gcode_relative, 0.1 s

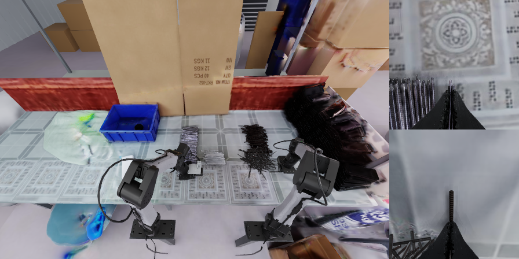R 300 -430 13, 0 0 -100, -100 -1 0, 2. L 253 87 26, -5 -46 -89, -100 8 1, 6. Camera -113 57 877, 65 2 -76, 2 -100 -2

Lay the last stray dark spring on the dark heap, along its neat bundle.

T1 G91 G1 X0.1 Y0.1 Z2.9 A0.0 B0.0 C0.0 S0.0
T2 G91 G1 X5.2 Y5.5 Z12.9 A0.9 B-1.0 C1.8 S0.0
